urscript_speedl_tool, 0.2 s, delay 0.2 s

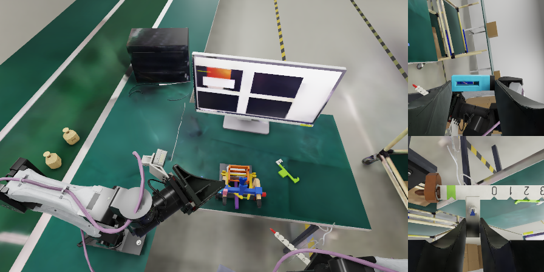R 322 715 111, 12 96 26, -73 -10 68, 16. L 26 499 231, 77 5 63, 20 -96 -18, 51. Camera 869, 0 79 61, 100 0 0

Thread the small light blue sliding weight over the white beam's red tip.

speedl(in_tool([-0.050, 0.100, -0.037, -0.20, -0.18, -0.33]), a=5) # right
rq_move(255) # right
speedl(in_tool([-0.007, -0.131, 0.067, -0.03, 0.03, -0.14]), a=5) # left
rq_move(230) # left
